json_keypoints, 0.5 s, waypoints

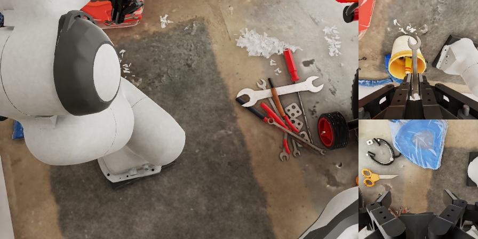R 326 -211 320, -1 -2 -100, -100 0 1, 85. L 65 504 270, -46 -27 -84, 33 -94 12, 10. Camera 16 -5 1072, 10 23 -97, 92 -40 0
{"right": {"points": [327.8, -209.2, 440.2, 378.6, -210.9, 319.5, 273.7, -211.1, 320.9]}, "left": {"points": [119.8, 537.4, 371.5, 69.5, 490.5, 272.0, 59.7, 518.4, 268.3]}}

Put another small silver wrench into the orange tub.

{"left": {"points": [17.6, 509.9, 310.4, -43.7, 463.2, 217.8, -53.7, 480.5, 217.9]}}
